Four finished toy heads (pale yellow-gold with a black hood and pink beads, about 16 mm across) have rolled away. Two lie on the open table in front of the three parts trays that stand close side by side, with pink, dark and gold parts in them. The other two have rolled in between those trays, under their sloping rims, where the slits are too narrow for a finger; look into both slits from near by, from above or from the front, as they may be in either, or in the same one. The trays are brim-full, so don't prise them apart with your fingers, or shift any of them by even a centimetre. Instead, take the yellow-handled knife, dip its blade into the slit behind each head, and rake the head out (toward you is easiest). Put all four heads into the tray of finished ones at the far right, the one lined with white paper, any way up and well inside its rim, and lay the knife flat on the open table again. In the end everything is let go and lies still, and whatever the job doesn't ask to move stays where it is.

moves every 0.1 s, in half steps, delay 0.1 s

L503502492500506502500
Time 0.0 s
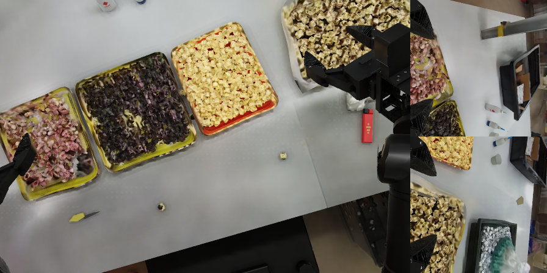C585 R551682315461559570587498550092e570640186 L385680269500558581600498502092e434641148

L507504485498514502500
L512510465495524503491e441480452
L514514454493534505491e427470441
L517524436488544508484
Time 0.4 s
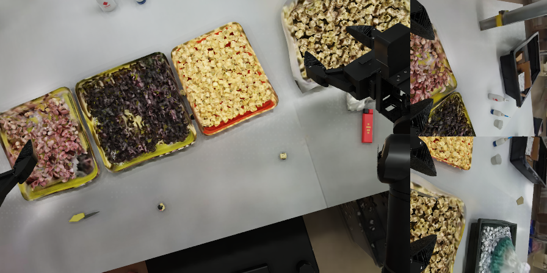C585 R551682315461559570587498550092e570640186 L388680265510559580599500488089e428638143

L524522431490550509488
L523524425490552509483
L519524424488552508488
L519526424488554508482
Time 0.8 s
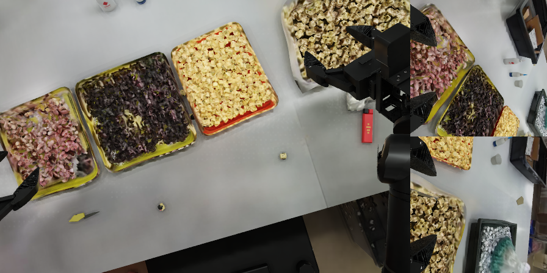C585 R551682315461559570587498550092e570640186 L394684251535565568588503452071e414631134

L522528427488554508487
L525534423488552508481
L529536424488552508486
L530548428488548508488
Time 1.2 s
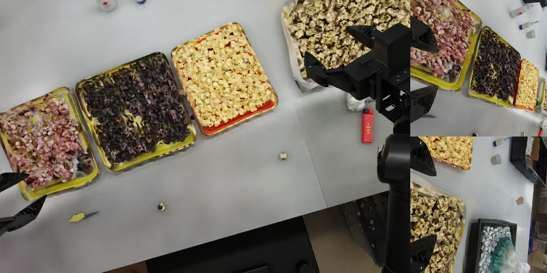C585 R551682315461559570587498550092e570640186 L400689236554571545562504421051e403624132

L534556433491546507494
L534560443493538505494
L530562452493530503500
L524546466496520501500
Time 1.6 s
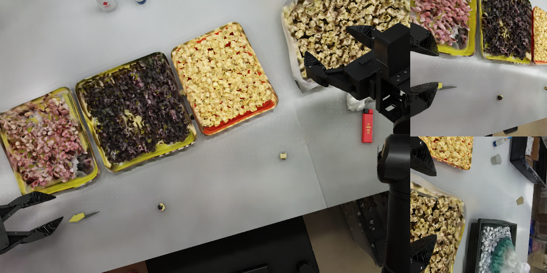C585 R551682315461559570587498550092e570640186 L407700224561576524535502406041e398621134

L516532476496512501500
L506516489498506502500
L500506498
hold
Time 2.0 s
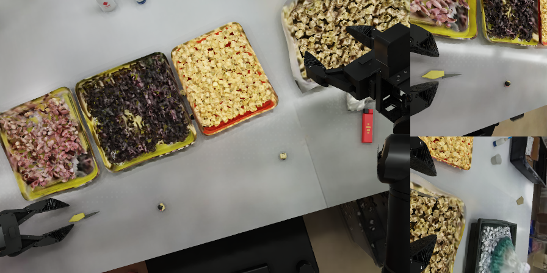C585 R551682315461559570587498550092e570640186 L410705220562577517527500404040e398622136

hold
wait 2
L503504496500500500495
L507506493500500500495
L510508491
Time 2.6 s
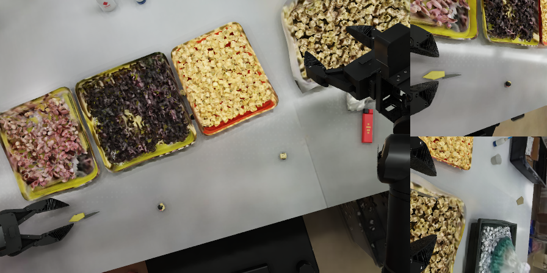C585 R551682315461559570587498550092e570640186 L410706219562577517527500404038e398622136

L511508494
L511508494
L511506494
L511506494500500500494
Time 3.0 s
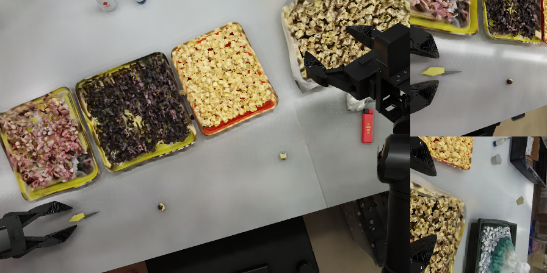C585 R551682315461559570587498550092e570640186 L411707218562577517527500404036e399622135

L511508494500500500494
L509506495
L507506497
L504508499
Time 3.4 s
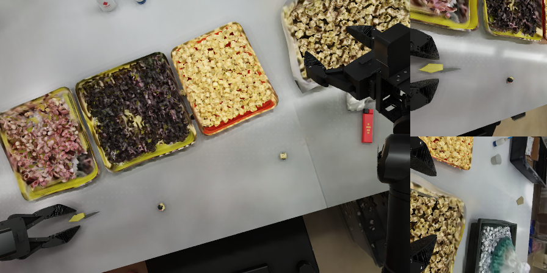C585 R551682315461559570587498550092e570640186 L412708217562577517527500404031e400622134

L502510498
L502510502
L502510502
L502508500
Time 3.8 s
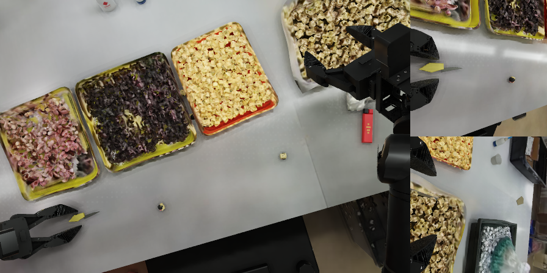C585 R551682315461559570587498550092e570640186 L413710217562577517527500404030e400623135

L502508500
L502510502
L500500500
L500500500
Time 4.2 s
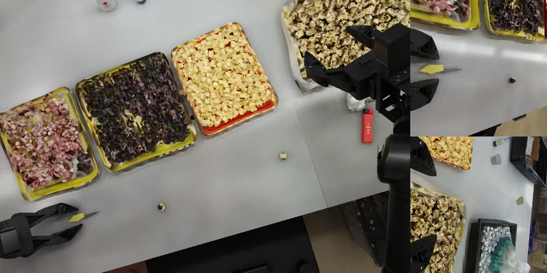C585 R551682315461559570587498550092e570640186 L413711217562577517527500404030e400623136

hold
hold
L500500500502502500470
L500500500502502500470
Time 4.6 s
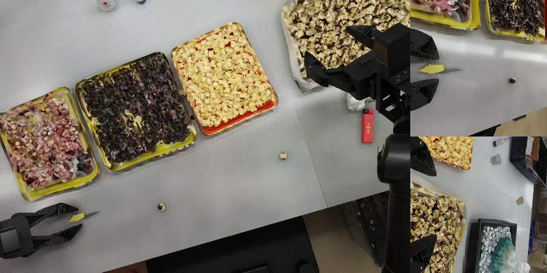C585 R551682315461559570587498550092e570640186 L413711217562577517527500404026e400623136

L500502500500500500480
L500502500500498500486
L500502498500498500486
L500502498498500500486
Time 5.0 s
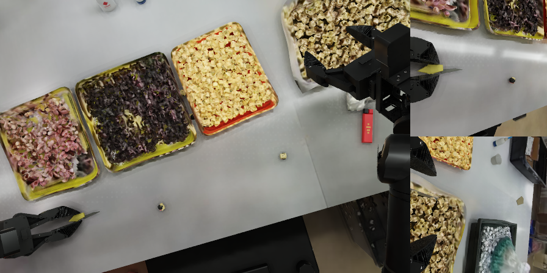C585 R551682315461559570587498550092e570640186 L413711218562577517526501403014e400623136

hold
hold
hold
hold
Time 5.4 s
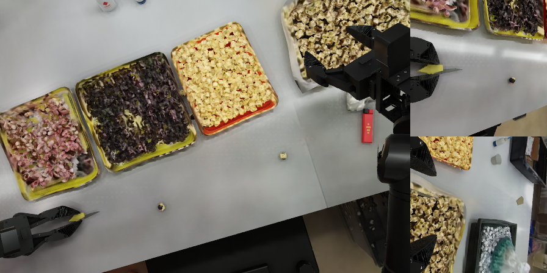C585 R551682315461559570587498550092e570640186 L413711218562577517526500403014e400623135

hold
L502486500503502505490
L504472501505504509490
L514448513511512518490
L521432522514518525490
L542432541521524532490
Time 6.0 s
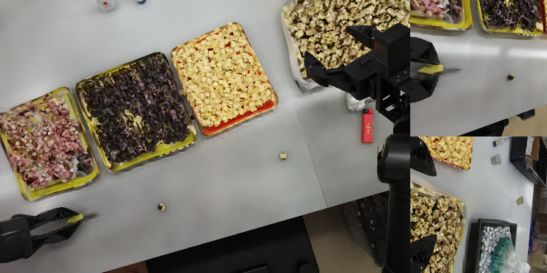C585 R551682315461559570587498550092e570640186 L414705218555582516521506402014e399620131

L556444556524530538490
L574450565526534541490
L579456572525534543490
L583458575526534541490
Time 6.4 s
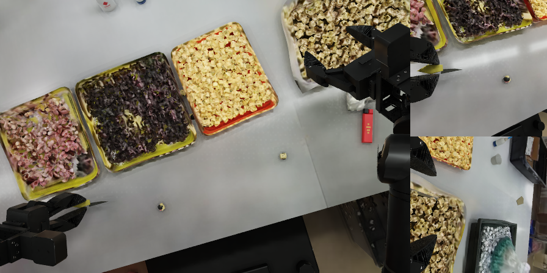C585 R551682315461559570587498550092e570640186 L423696229531593520496523403014e399620131

L587460575526534539490
L587462573526534541490
L589464574526534541490
L591468574524534538490
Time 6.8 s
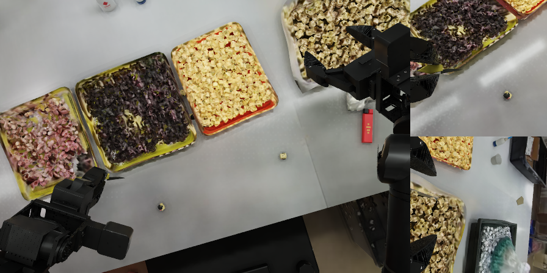C585 R551682315461559570587498550092e570640186 L436689244504594533464532412014e403627141

L589474572524534540490
L587484573523534542490
L589492572521534542490
L587492571521534542490
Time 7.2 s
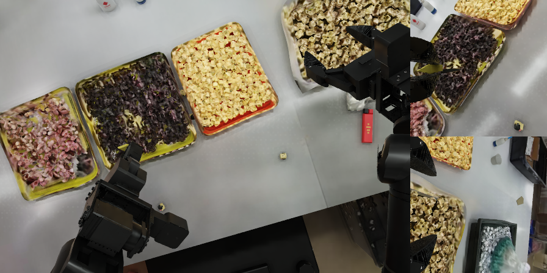C585 R551682315461559570587498550092e570640186 L451685259484585550435529430014e413635155

L587494571521534542490
L585496573521532542490
L583498571521532542490
L571508559517528533490
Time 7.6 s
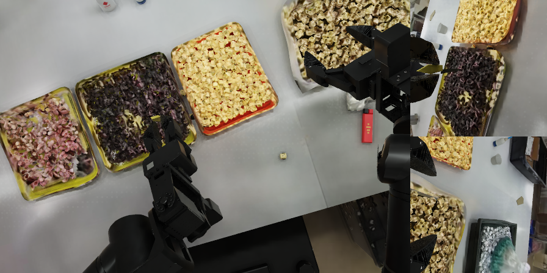C585 R551682315461559570587498550092e570640186 L467684274472568568414513451014e423638169

L559516548512522526490
L539522533507512517490
L527526521505508509490
L512516510
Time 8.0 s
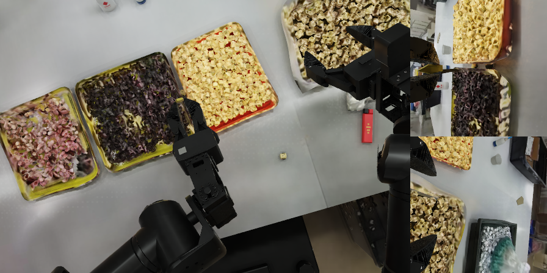C585 R551682315461559570587498550092e570640186 L477687283470557577407502463014e431639177

L506504503e500496512
L506496503e498496512
L502498502
hold
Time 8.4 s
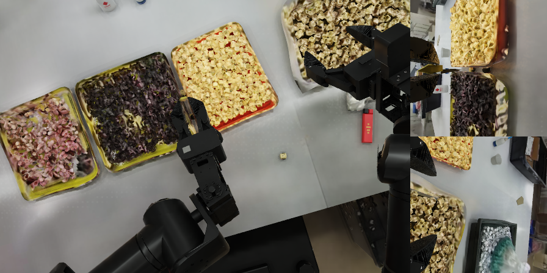C585 R551682315461559570587498550092e570640186 L478689284471556578407501464014e431638179

hold
L503502496
L505504493
L505506493
L503508492
L505510495
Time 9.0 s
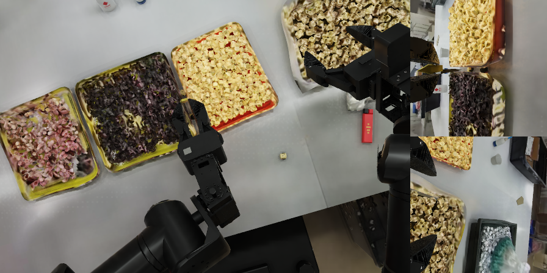C585 R551682315461559570587498550092e570640186 L478689283471556578407501464014e431638178

L505510495
L505510497e498496512
L504512499e498496514
L500508502
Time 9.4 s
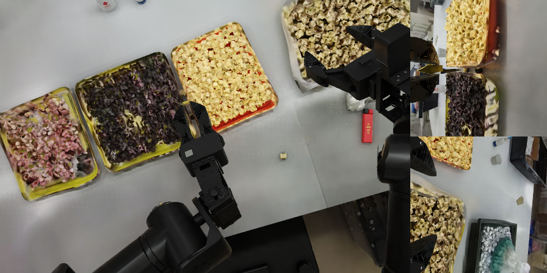C585 R551682315461559570587498550092e570640186 L479692282471556577407501464014e431638179

L502510500
L504512503
L504510501
L504510499
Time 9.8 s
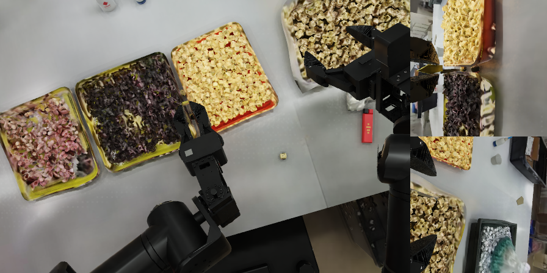C585 R551682315461559570587498550092e570640186 L478694282470556577407501464014e432638179

L504512499
L504510499
L504504499e498496510
L506500499e498496512
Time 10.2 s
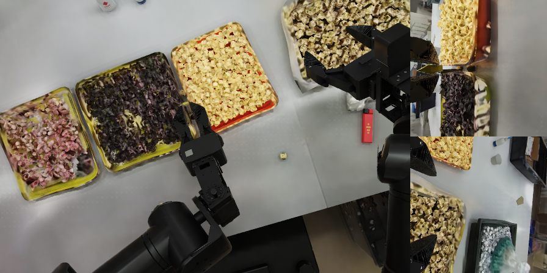C585 R551682315461559570587498550092e570640186 L479696282471556577407501464014e432638179

hold
hold
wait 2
L501508494
L504514487
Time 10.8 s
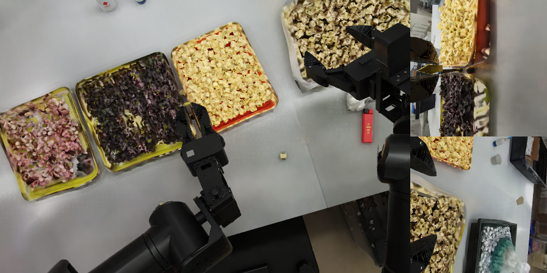C585 R551682315461559570587498550092e570640186 L479696282471556578407501464014e432638180

L513512470
L521506457
L525502449
L525500449
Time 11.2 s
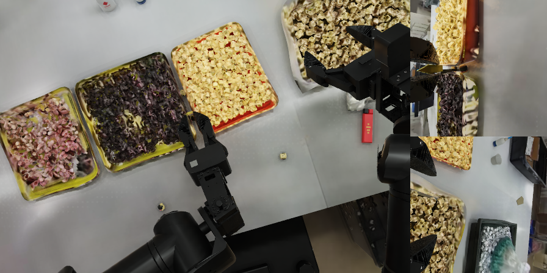C585 R551682315461559570587498550092e570640186 L481698276470556577407501464014e432639177

L522500455
L521500461
L512500478e500500498
L507500493e499498506
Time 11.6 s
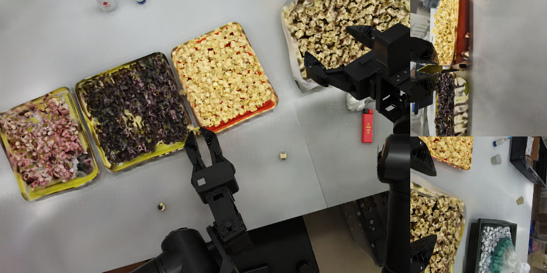C585 R551682315461559570587498550092e570640186 L484698268470556577407501464014e433640173

L502496502
hold
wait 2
L500498498
L501498496
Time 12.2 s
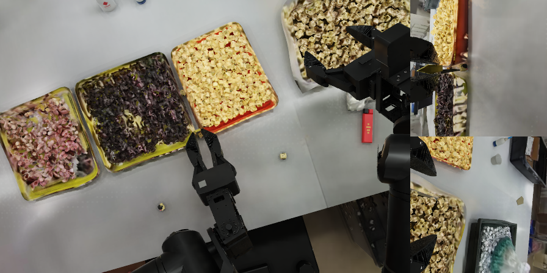C585 R551682315461559570587498550092e570640186 L485698267471556577407501464014e432640174

L503500494
L505500493
L515500484
L524498476
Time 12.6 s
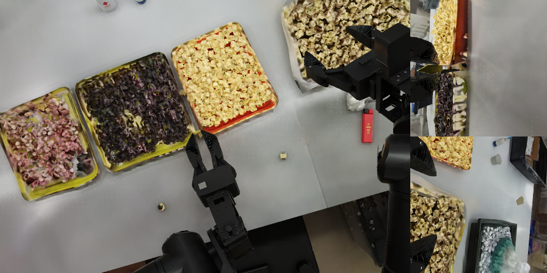C585 R551682315461559570587498550092e570640186 L485698266470556577407501464014e432640173

L531500473
L529500472
L517500483
L507502493
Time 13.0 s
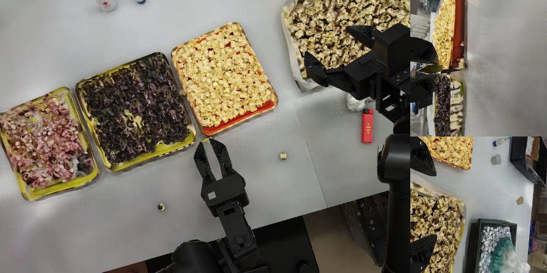C585 R551682315461559570587498550092e570640186 L490697261471556578407501464014e434641172

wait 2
L495500505
L486500512
L491500517
L503498519
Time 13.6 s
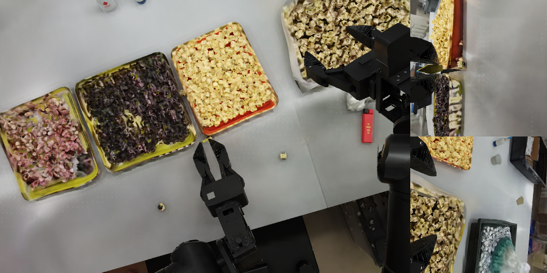C585 R551682315461559570587498550092e570640186 L489698262471556577407501464014e434640172

L509498510
L508500501
L516500489
L526500480
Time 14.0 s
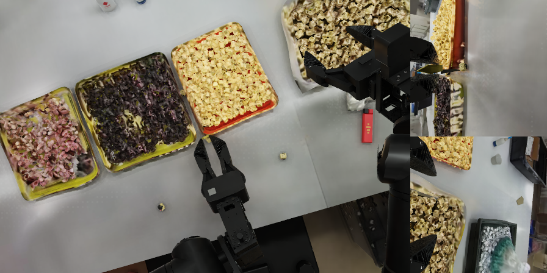C585 R551682315461559570587498550092e570640186 L490698263471556578407501464014e436640172

L531502473
L529502472
L517502483
L507502495
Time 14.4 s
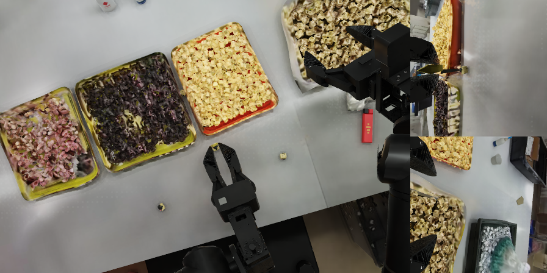C585 R551682315461559570587498550092e570640186 L495698259471556578407501464014e439641171

hold
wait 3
L489492504
L476486510
L458478523
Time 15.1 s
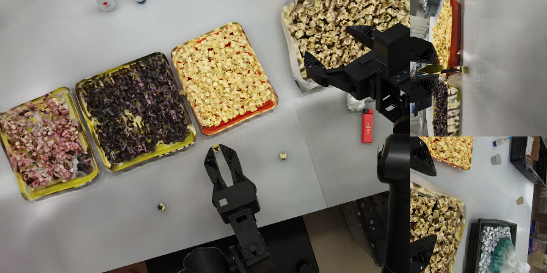C585 R551682315461559570587498550092e570640186 L494697259471556577407501464014e438641171

L448474534
L455480553
L467490565
L470494572
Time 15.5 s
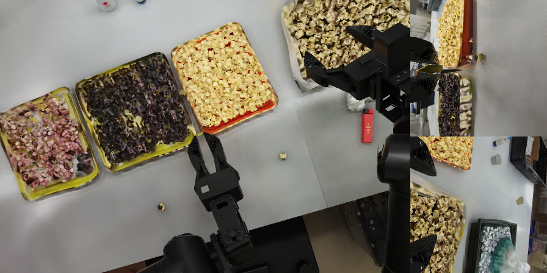C585 R551682315461559570587498550092e570640186 L486694267471556577407501464014e431639174

L468496572
L469494574
L469496574
L472496572
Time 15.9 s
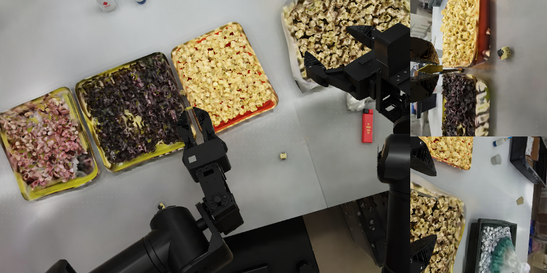C585 R551682315461559570587498550092e570640186 L480693281471556577407501464014e430637181

L472496568
L477496553
L481500539
L489506527
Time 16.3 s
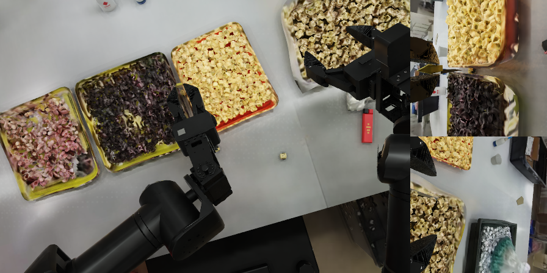C585 R551682315461559570587498550092e570640186 L475693293471556578407501464014e431635187

L492510521
L496516512e503494517
L499520504e504494513
L506516491
